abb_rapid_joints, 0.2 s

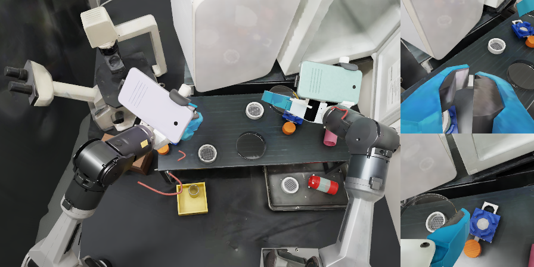R joints -16 80 -90 25 63 123, 419 -291 286, 73 13 -68, -5 -97 -23, 99. L joints -39 97 -120 -1 67 139, 380 -39 306, 60 -55 -58, -67 -74 0, 12. Camera 57 -44 910, 40 -2 -92, -5 -100 0
T_ROB_R: MoveAbsJ [-16.4,80.5,-89.8,25.2,62.8,122.7], vmax, fine, tool0;
T_ROB_R: g_MoveTo 98.5;
T_ROB_L: MoveAbsJ [-39.1,97.2,-120.0,-0.6,67.2,138.7], vmax, fine, tool0;
T_ROB_L: g_MoveTo 11.5;

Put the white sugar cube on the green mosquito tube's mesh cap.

T_ROB_R: g_MoveTo 92.8;
T_ROB_L: MoveAbsJ [-36.0,93.4,-116.0,-1.4,67.1,139.9], vmax, fine, tool0;
T_ROB_L: g_MoveTo 10.5;
